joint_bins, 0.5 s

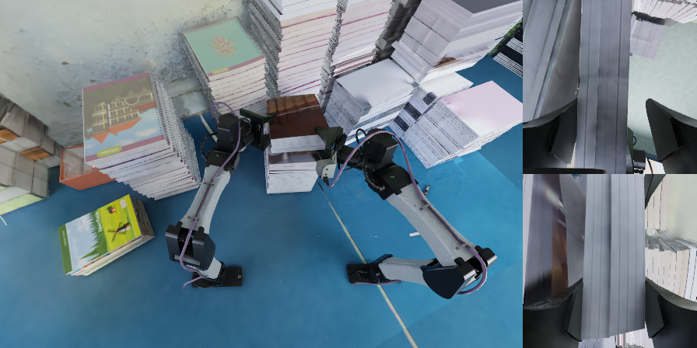R joints 25 83 81 -12 -32 -87, 397 -64 371, 53 82 -20, 26 7 96, 58. L joints -15 98 91 -8 25 -93, 470 80 356, 74 -63 -23, 28 -2 96, 78. Camera -7 116 921, 45 1 -89, -2 -100 -2

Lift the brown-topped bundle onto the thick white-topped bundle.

129 129 130 125 126 127 56 133 118 124 121 132 130 228
